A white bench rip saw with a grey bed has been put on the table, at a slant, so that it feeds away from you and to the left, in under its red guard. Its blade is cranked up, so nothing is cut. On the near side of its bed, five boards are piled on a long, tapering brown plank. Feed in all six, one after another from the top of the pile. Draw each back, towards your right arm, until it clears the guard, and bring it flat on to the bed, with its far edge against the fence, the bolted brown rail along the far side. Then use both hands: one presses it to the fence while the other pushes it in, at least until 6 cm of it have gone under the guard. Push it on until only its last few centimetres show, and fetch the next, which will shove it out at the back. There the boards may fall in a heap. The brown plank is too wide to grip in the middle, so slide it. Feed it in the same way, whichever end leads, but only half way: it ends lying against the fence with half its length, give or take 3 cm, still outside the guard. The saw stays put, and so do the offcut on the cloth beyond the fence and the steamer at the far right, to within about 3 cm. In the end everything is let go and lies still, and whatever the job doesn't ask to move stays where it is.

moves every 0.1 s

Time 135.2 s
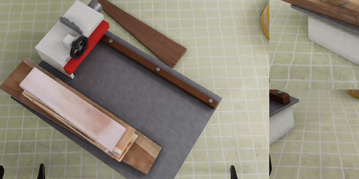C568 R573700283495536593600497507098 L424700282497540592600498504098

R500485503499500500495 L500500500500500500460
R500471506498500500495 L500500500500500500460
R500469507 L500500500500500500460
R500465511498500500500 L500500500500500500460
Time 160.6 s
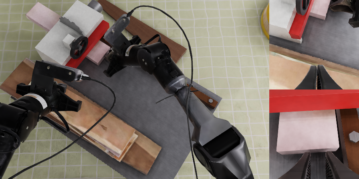C568 R477702364446575538558501581014 L452670325518579558596500471000

R499470486500499502500 L481507469497499501500
R498466482501498503500 L482508470496499501500
R496463478501498503500 L479509469496499500500
R495472483 L485509473496499500500
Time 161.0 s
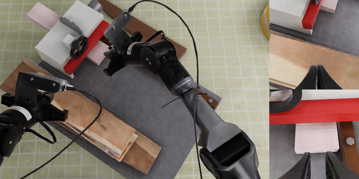C568 R477690360443572540557499582014 L445669320517577561596501473000

R494472481500498502500 L487509473496500500500
R495470479499498502500 L485509472496499500500
R495465476499498503500 L482510470496499500500
R496472481 L488510474495500500500
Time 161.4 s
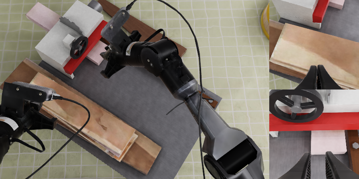C568 R476680355441571539555500584014 L440669316515576564597501475000

R492477476500499503500 L490511475495500499500
R489481469500499503500 L489511473494500499500
R485481462501498503500 L487511471494500499500
R488485473501499503500 L493512474494501500500
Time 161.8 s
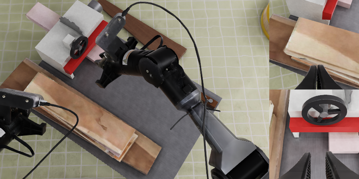C568 R473674345439569537552500585014 L434668313514574566598502478000

R487489473502500503500 L495513473493501499500
R485494469501500503500 L494514472493501499500
R483497464501500504500 L492514471493501498500
R485496472501500504500 L498514475493502498500
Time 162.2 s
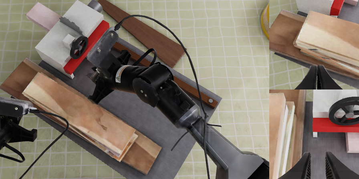C568 R469672334437568538551500586014 L429668309512573567598502480000

R485495471501500504500 L500514476493502498500
R485495470501500503500 L500514476493502498500
R486496470501500503500 L500514476493502498500
R487496473501500503500 L502514477493503498500
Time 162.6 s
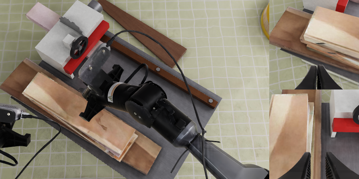C568 R465671325435566538551500586014 L426668307511572568598503482000

R490497481501500503500 L506513479492503497500
R492497485 L507513480492503497500
R493497487 L508513481493503497500
R493497488 L508513482493503497500
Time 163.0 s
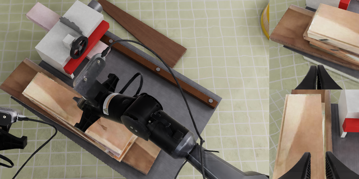C568 R463670320434565538550500587014 L425667306510572568598503483000

R494497489501501503500 L509513482493504497500
R494498490 L509514482493504497500
R494498491 L509514482493504497500
R494497491 L510514482493504497500
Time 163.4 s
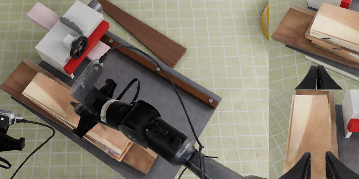C568 R461670317434564539550499586014 L423668305510572569598503483000

R494497491 L510513482492503496500
R496497493 L511513483492503496500
R497498496 L512513484493504496500
R498499498 L512512485493504497500
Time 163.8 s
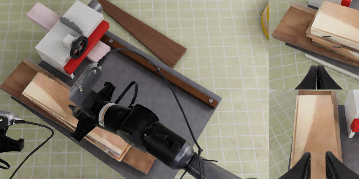C568 R461670315434564539551499586014 L423668305510572568598503483000

R498499498 L512512485493504497500
R498498498 L512512485493504497500
R497498499 L510511487494503497500
R498498499 L507508491495502498500
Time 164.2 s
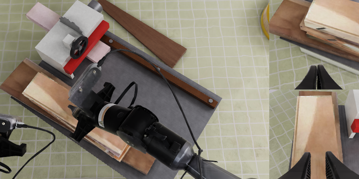C568 R460670315433563539551500586014 L425670302513575565598500481000

L504505495497501499500
L502502498
hold
hold
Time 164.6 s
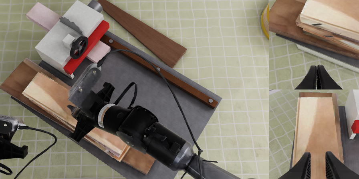C568 R460670315433563539551500586014 L426671301514576564598499480000

hold
R499506500498499498540
R498512501497499495540
R498517501495499492540
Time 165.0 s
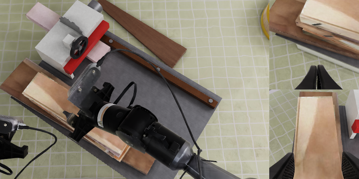C568 R460670315434564539551500586055 L426671301514576564598499480000

R497522501494499490540
R498525501494500490536
R500525501495500492518
R500522501496500493505
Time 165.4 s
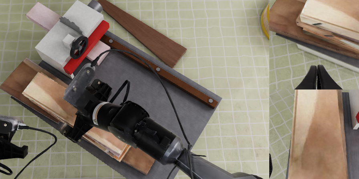C568 R459676315439571535550500586097 L426671301514576563598499480000

R499515501497500495500
R500513501498500496500
R500513500498500496500
R500514500498500496500
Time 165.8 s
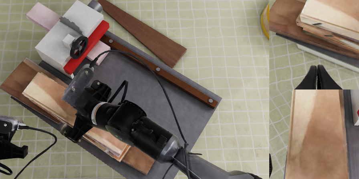C568 R459678315441573534550500586097 L426671301514576563598499480000

R500516500497500496500
R500517500497500496500
R500514500498500497500
R500511500498500497500
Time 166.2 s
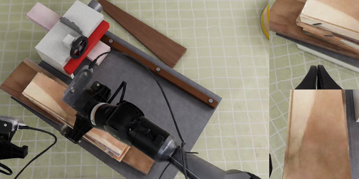C568 R459681315443575534550500586097 L426671301514576563598499480000

R501509499498500498500
R501509499
R501509500
R500508500
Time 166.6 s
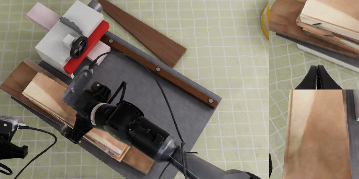C568 R459681315443575533550500586097 L426671301514576563598499480000

R500507500
R500505499
R500502499
hold
